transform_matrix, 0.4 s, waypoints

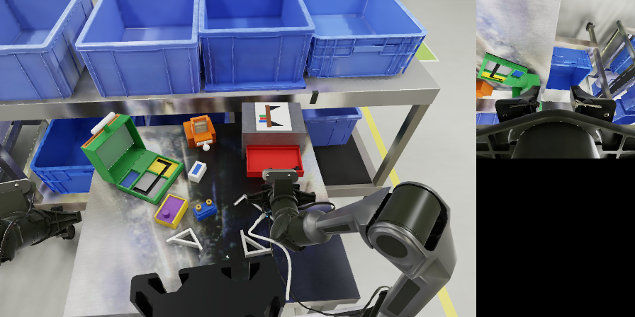R 357 -179 66, 87 -12 -47, 14 99 -1, 35. L 268 332 162, 64 8 -76, -12 99 1, 44. Camera -116 -6 739, 65 -9 -76, -14 -99 0
right matrix: -0.467 0.138 0.874 0.357 0.059 0.990 -0.125 -0.179 -0.882 -0.007 -0.470 0.066; gripper: 0.035
left matrix: -0.757 -0.118 0.643 0.268 -0.084 0.993 0.083 0.332 -0.648 0.009 -0.761 0.162; gripper: 0.044

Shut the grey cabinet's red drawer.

right matrix: -0.464 0.141 0.875 0.382 0.066 0.990 -0.124 -0.180 -0.883 0.000 -0.469 0.054; gripper: 0.036
left matrix: -0.757 -0.118 0.643 0.268 -0.084 0.993 0.084 0.332 -0.648 0.009 -0.761 0.162
